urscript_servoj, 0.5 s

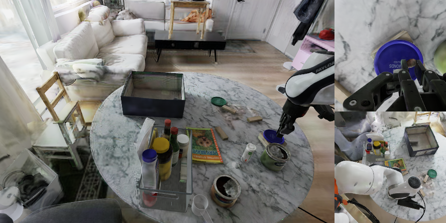R joints -7 19 -22 -129 13 145 -67, 464 -268 76, -3 0 -100, -45 89 1, 17. Camera 369 454 597, 59 -51 -63, -63 -78 5
servoj([-0.1251, 0.3254, -0.3855, -2.2457, 0.2350, 2.5335, -1.1683])
rq_move(205)

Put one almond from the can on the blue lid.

servoj([-0.1579, 0.3907, -0.3485, -2.2107, 0.2880, 2.5788, -1.2223])
rq_move(254)
